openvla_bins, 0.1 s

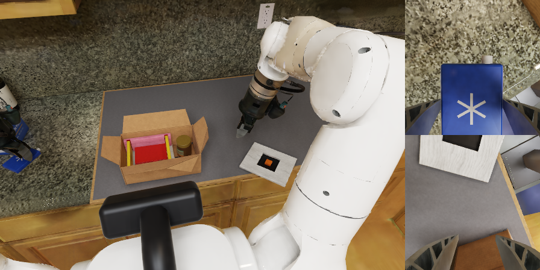R 108 -17 781, -24 64 73, -27 68 -69, 41. L -544 66 776, 7 60 80, 92 27 -28, 60. Camera 735, 0 -72 -69

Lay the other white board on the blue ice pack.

135 130 128 128 131 131 120 134 126 126 127 131 131 56
